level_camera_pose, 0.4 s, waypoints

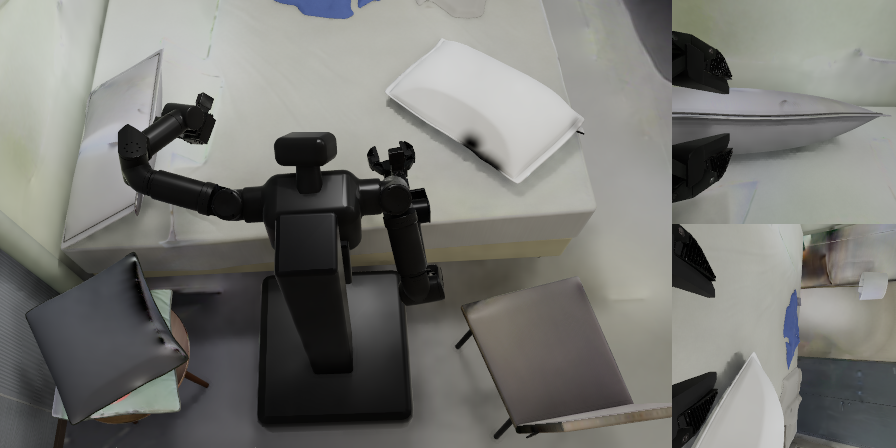R 65 1738 1200, -16 24 96, 98 -2 17, 82. L -711 1688 1262, -75 51 42, 57 82 2, 49. Camera 1953, -6 89 45, 100 6 0
R516934550484524596598498517082 L322922565425551542557582502049

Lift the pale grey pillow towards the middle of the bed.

L322921568424550541556583502050
